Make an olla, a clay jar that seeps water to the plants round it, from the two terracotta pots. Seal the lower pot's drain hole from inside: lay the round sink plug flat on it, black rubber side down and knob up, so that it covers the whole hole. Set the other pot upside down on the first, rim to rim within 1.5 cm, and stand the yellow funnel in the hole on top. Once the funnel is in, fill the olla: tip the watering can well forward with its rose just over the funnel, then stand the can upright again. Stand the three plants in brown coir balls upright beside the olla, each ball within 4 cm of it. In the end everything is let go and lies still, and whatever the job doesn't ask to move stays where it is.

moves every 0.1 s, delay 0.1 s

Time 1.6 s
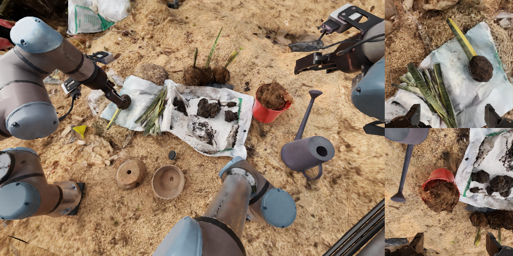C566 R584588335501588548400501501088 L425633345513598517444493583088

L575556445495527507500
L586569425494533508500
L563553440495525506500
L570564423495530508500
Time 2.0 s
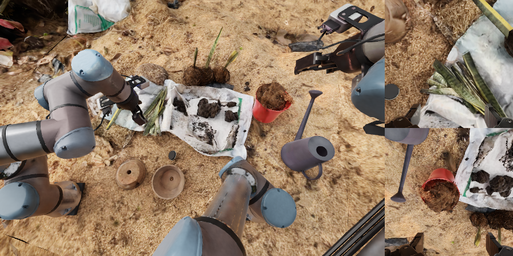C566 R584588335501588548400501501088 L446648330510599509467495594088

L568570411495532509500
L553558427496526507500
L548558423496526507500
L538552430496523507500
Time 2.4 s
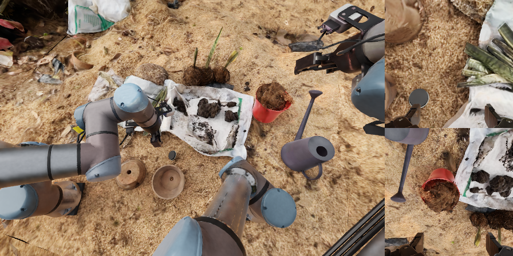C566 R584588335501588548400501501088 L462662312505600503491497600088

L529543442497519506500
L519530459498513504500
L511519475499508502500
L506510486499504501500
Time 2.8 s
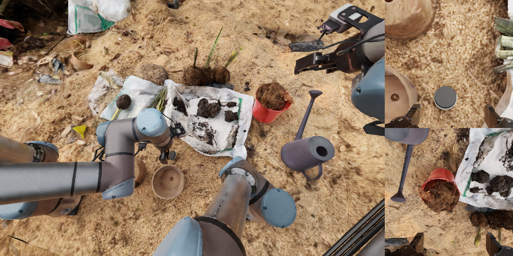C566 R584588335501588548400501501088 L469673298501600500507500600088

L503505493
L501503496
L501502498
hold
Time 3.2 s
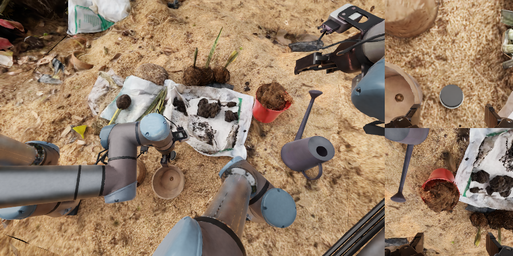C566 R584588335501588548400501501088 L470674296500600500509500600088

hold
hold
hold
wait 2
L500499501501500500477
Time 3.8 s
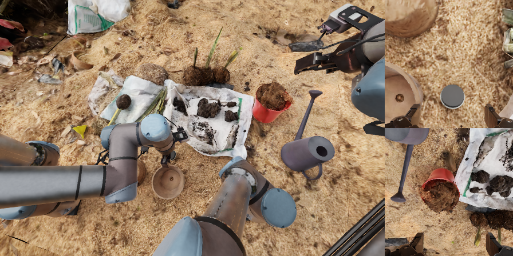C566 R584588335501588548400501501088 L470675295500600499510501600088

L500499501501500500477
L499500501501500500477
L499500500
L499500500500500500490
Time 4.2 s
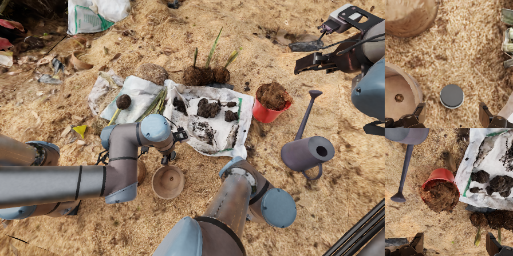C566 R584588335501588548400501501088 L470675295500600500510500600070

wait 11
L502519501496495500500
L502555501489487501500
L501573502486482501500
L500565501487484502500
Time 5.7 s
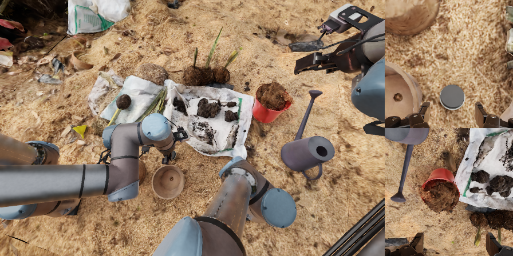C566 R584588335501588548400501501088 L470679296500600497506503600065

L499547501491488501500
L498528500495493501500
L499515500497496501500
L499508500
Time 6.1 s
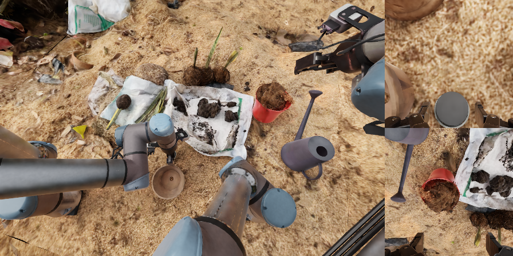C566 R584588335501588548400501501088 L471691296500599488495512599065

L498506500
L498505500
L498504500
L498504500
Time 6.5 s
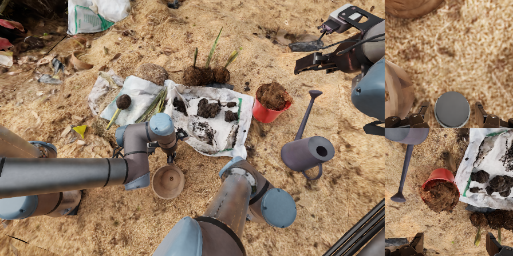C566 R584588335501588548400501501088 L471692296500599487494513599065

L496503500503503501494
L495503501506507501494
L495503501506507501494
L496503500505506501490
L495500497503504501500
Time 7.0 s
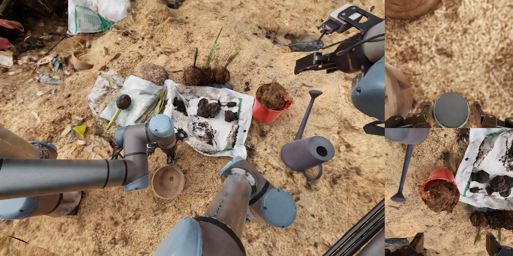C566 R584588335501588548400501501088 L470692296500599489496511599060

L495500497503504501500
L496500497502503501500
L496501498
L497501498
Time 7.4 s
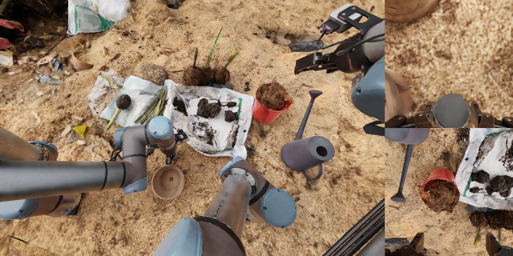C566 R584588335501588548400501501088 L470692296499600492499508600055

L498501498
hold
hold
hold
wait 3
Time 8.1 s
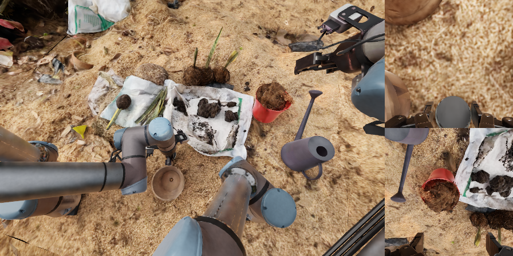C566 R584588335501588548400501501088 L469692295499600492500508600055

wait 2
L501500501499499500500
L502501501498498500500
L502502501497497500500
L503502502497496499500
L503503502497496500500
L502502501498497500500
L502502501
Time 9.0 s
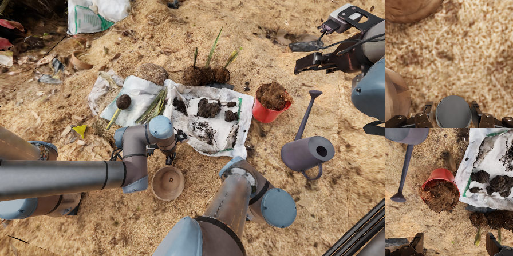C566 R584588335501588548400501501088 L470692295499599490497510599055

L501501501
hold
hold
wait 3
L500501501500500500460
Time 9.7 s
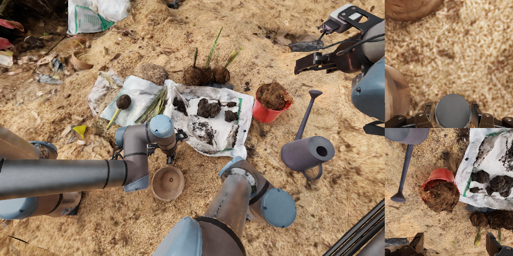C566 R584588335501588548400501501088 L470692295499599489496511599055

L500501501500500500460
L500501501500500500460
hold
L498500499500500500460
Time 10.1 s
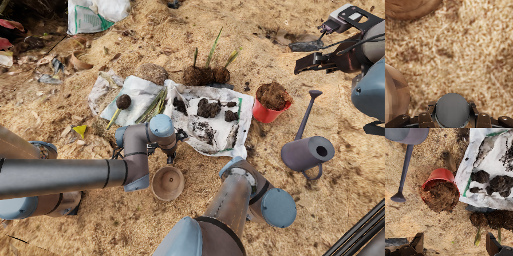C566 R584588335501588548400501501088 L470692296500599489496511599049

L498500499500500500460
L498500499500500500460
hold
L498500499
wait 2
L499493500
L499485500
L500468501501499498490
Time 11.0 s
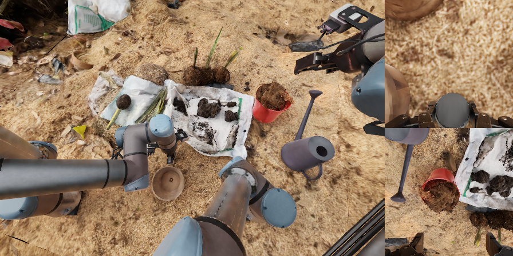C566 R584588335501588548400501501088 L470692296499599488495511599048

L503452502502498496490
L507436504504495490490
L510424506507492485490
L512422507508490481490
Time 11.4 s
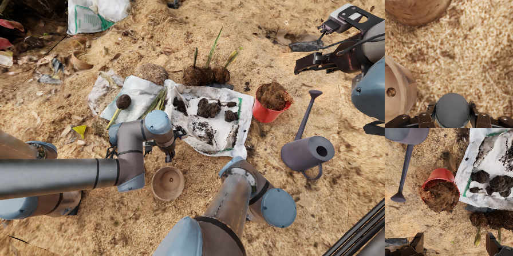C566 R584588335501588548400501501088 L471682296503599490494510599048

L513423507510488478490
L512435506509489480490
L511446505508490482490
L507463503505493488490
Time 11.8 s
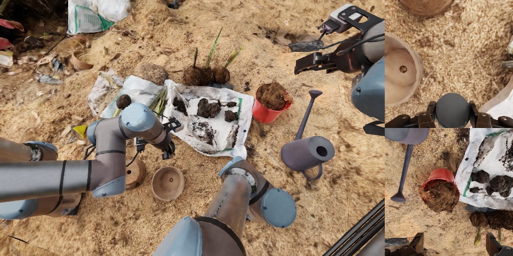C566 R584588335501588548400501501088 L474665298520598498486505599048

L504477502503496492490
L502487501502498496490
L501493500
L500496500
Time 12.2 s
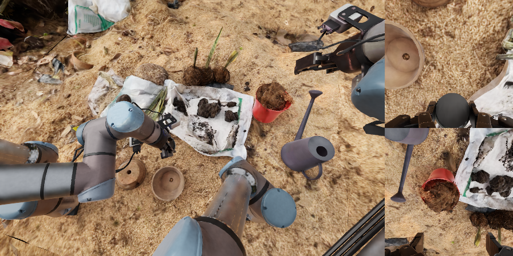C566 R584588335501588548400501501088 L475658299527596502482503598048

L500498499
hold
hold
hold
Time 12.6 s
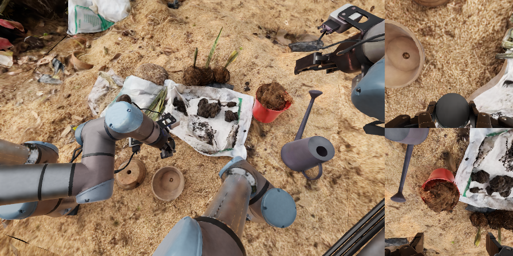C566 R584588335501588548400501501088 L475657299528596503482502598048

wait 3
L501499500501499498490
L505496499504497495490
L509491497509493489490
L513483495514489482490
L515473492517485474490
L513463490517482468490
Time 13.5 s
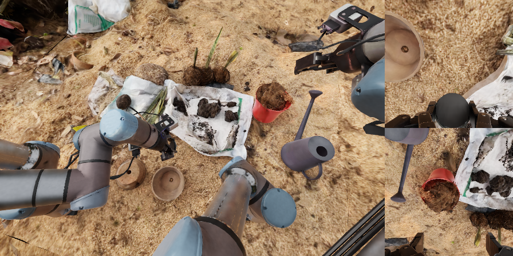C566 R584588335501588548400501501088 L477655298535593511477498597048

L509455488515480464490
L503451488511480463490
L497453489508482465490
L495462492504486472490
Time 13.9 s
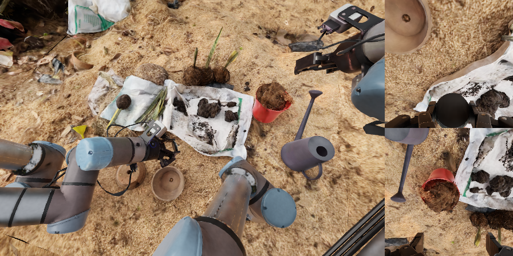C566 R584588335501588548400501501088 L480646295556578529461493592048

L495474495502491481490
L496485497501495488490
L497492499500497494490
L499496500500499497490
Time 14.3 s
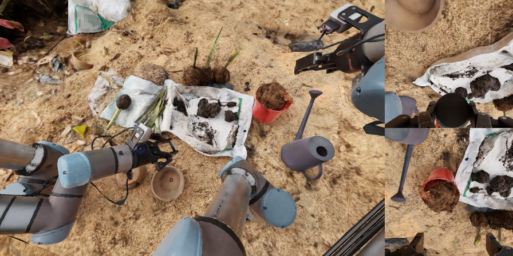C566 R584588335501588548400501501088 L479638294566565537452499588048

L499498500
hold
hold
hold
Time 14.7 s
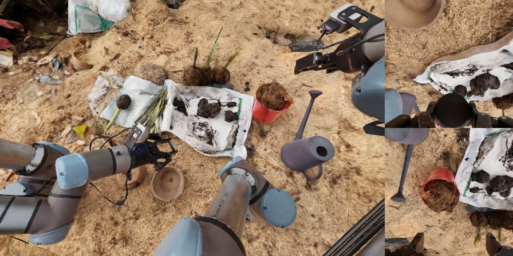C566 R584588335501588548400501501088 L478638294567564537451500587048

R494509502498497503500
R475531506493489510500
R444563509486476521500
R406594505478463535500
R416582503480468531500
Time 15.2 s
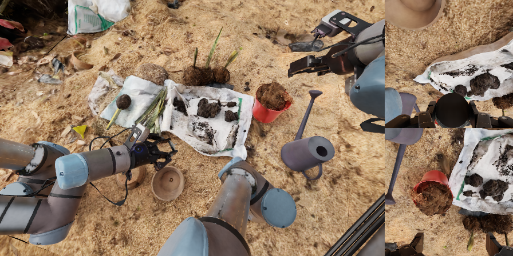C566 R579594336491590543401493493088 L478638294567564537451500587048

R386594489475460542500
R411568487481471532500
R383574469475465543500
R409553473481474533500
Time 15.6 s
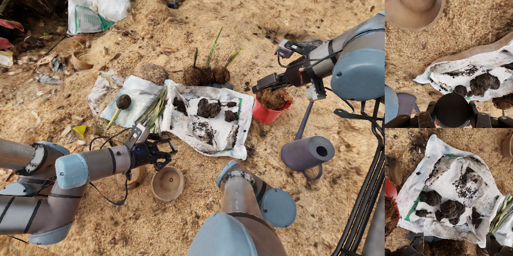C566 R555616336454587518414461468088 L478638294567564537452500587048

R383556453474469544500
R410539461479477534500
R390538443472475543500
R381531429466476548500
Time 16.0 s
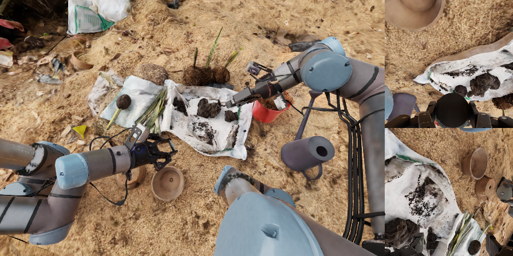C566 R530629327428568488440430461088 L478638294567564537452500588048

R404522440471482539500
R404516434467485539500
R414510436467489535500
R423507440467492530500
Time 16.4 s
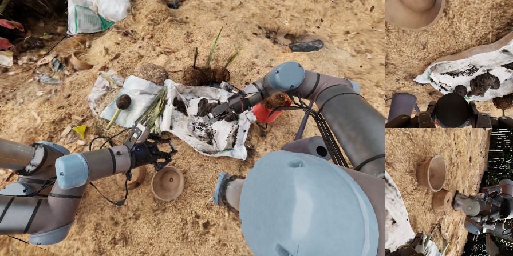C566 R505635312414533461476406474088 L478638294567564537452500588048

R439504451472495523500
R460503467481497515500
R477502480488498508500
R488501490494499504500
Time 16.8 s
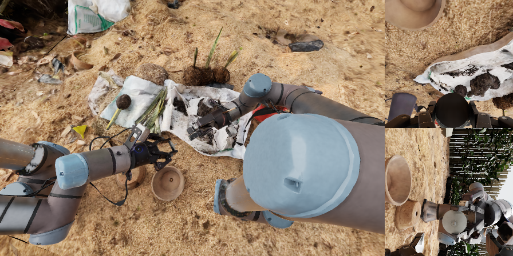C566 R489637300412504452497400496088 L478638294567564537452500588048

R494500495497500502500
R497500498
hold
hold
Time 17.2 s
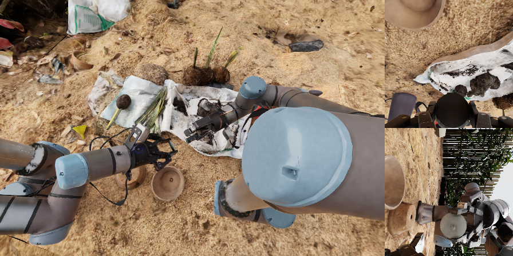C566 R487637299413500452500400500088 L478638294567564537452500588048

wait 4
R493500496
R478499487
R471499482
R474499484
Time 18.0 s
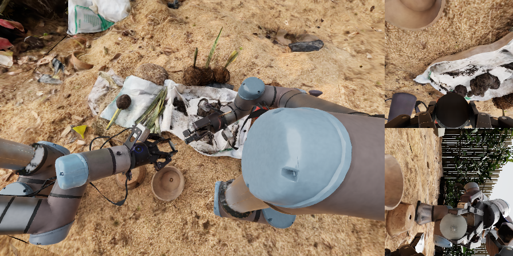C566 R485637297412500452500400500088 L478638294567564537452500587048

R481499488
R489499493
R494499496
R498500498
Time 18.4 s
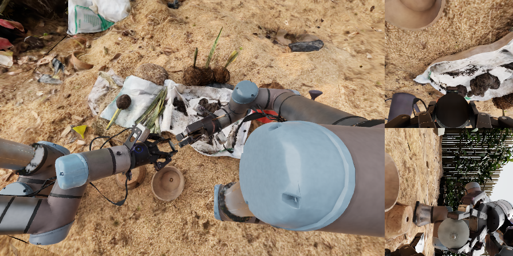C566 R480636294412500452500400500088 L478638294567564537452500587048

hold
R502500501
R502500502
R502500502
R502500502
R501500501
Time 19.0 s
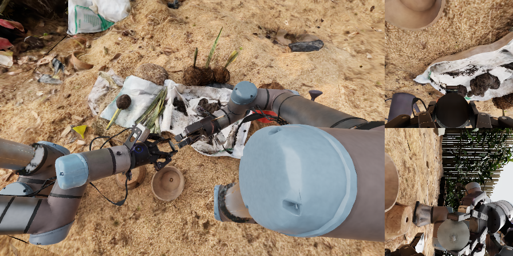C566 R479636294412500452500400500088 L478638294567564537452500587048

hold
hold
hold
R500500500500500500460
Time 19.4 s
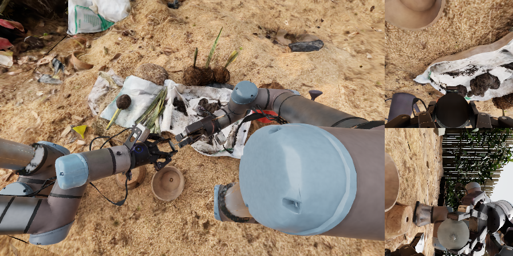C566 R479636294412500452500400500088 L478638294567564537452500587048

R500500500500500500460
R500500500500500500460
hold
R500500500500500500460
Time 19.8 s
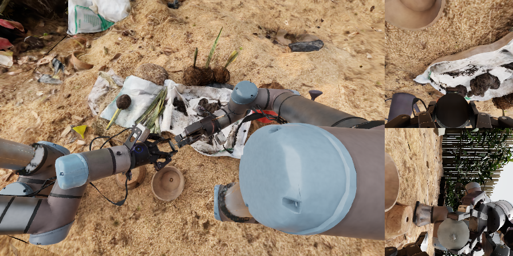C566 R479636294412500452500400500072 L478638294567564537452500587048

R500500500500500500460
R500500500500500500460
R500500500500500500460
R500500500500500500460
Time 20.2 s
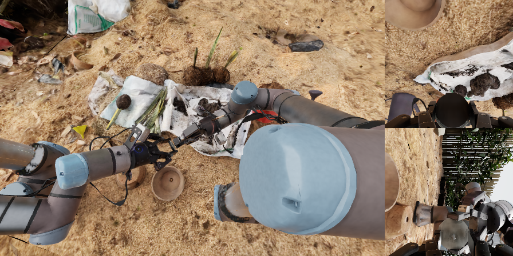C566 R479636294412500452500400500037 L478638294567564537452500587048

R500500500500500500470
R500500500500500500484
R500500500500500500492
R500499500500500500495
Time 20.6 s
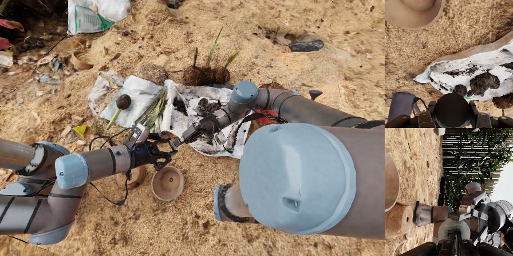C566 R479637294412500452500400500005 L478637294567564537451500587048

hold
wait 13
L500501500500500501540
L500501500500500501540
L500501500500500501540
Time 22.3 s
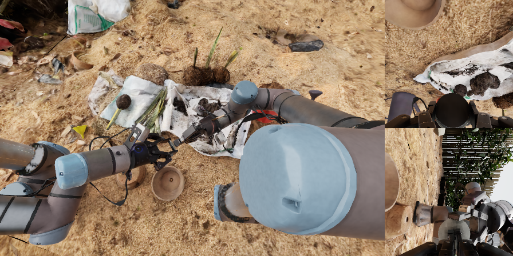C566 R479636294412500452500400500005 L478637294567564537451500587048

L500501499500500500540
L497494498500500500534
L493487496500500500520
L486473492500500500506
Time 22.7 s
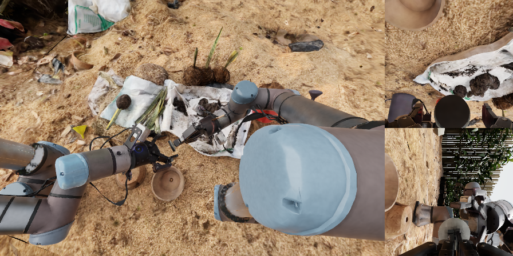C566 R479636294412500452500400500005 L478637294567564537451500587085

L480460488
L477446486
L475435485
L476431486
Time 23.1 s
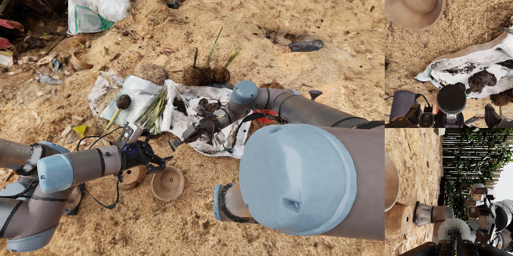C566 R479636294412500452500400500005 L474629291567564537451500587088

L477430487
L481439489
L484449491
L489465494
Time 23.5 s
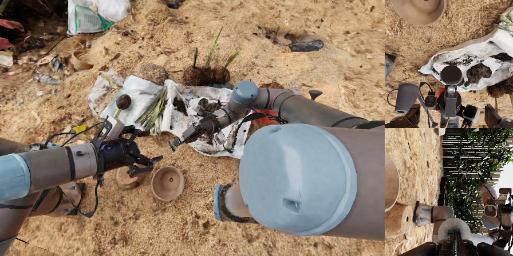C566 R479636294412500452500400500005 L469614288567564537451500587088

L493478496
L497487498
L499493499
L500496499
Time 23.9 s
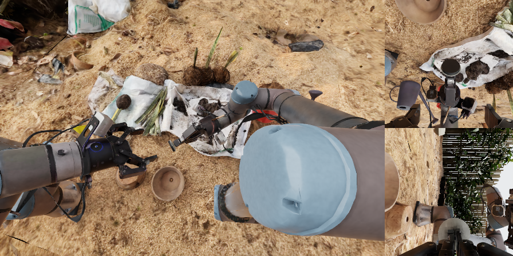C566 R479636294412500452500400500005 L467607287567564537451500587088

L500497499
hold
hold
hold
